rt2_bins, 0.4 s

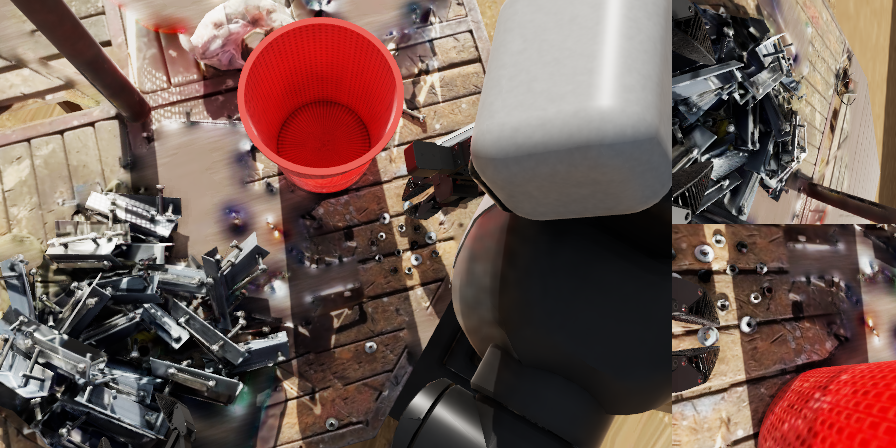R 171 -77 26, 33 35 -88, 59 -80 -10, 20. L 368 448 199, 76 -29 -58, -35 -94 2, 92. Camera 160 203 1162, 9 -16 -98, -86 -51 0

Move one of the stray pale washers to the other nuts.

0 128 128 121 129 129 128 165 128 128 128 128 128 128 0
